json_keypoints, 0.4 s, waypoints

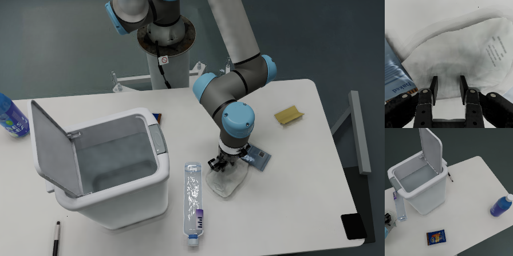R 460 412 17, 0 1 -100, 80 -60 0, 35. Camera 849 441 979, -43 -16 -89, -37 93 1
{"arm": {"points": [459.9, 410.9, 137.2, 437.8, 428.5, 17.3, 482.1, 395.5, 17.1]}}

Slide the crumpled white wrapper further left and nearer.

{"arm": {"points": [471.6, 432.1, 135.9, 448.8, 448.2, 16.0, 495.1, 417.6, 15.9]}}
